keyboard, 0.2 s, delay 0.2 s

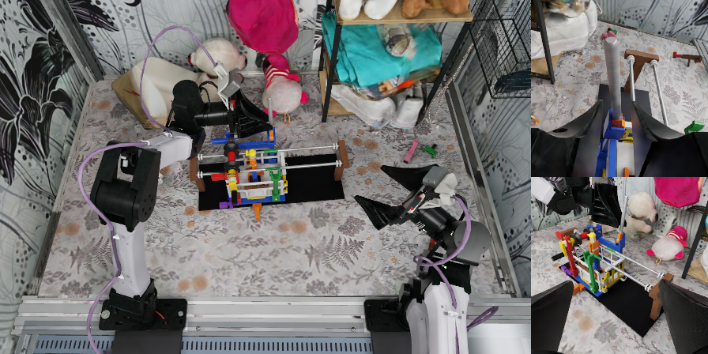R 198 703 373, -73 -18 66, 67 0 74, 89. L -23 762 581, 100 0 7, 7 -21 -98, 29. Camera 963, -3 87 49, 100 3 0

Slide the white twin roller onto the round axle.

L> a22 r5 s3 k2 q2
